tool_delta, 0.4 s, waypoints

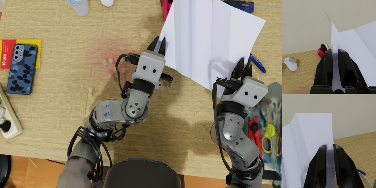R 258 572 165, 34 7 94, 94 9 -34, 9. L 57 548 209, 34 10 93, 94 2 -35, 9. Camera 844, 2 99 16, 100 -2 0

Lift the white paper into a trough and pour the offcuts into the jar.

R484486499499495499491 L485484499498495500491
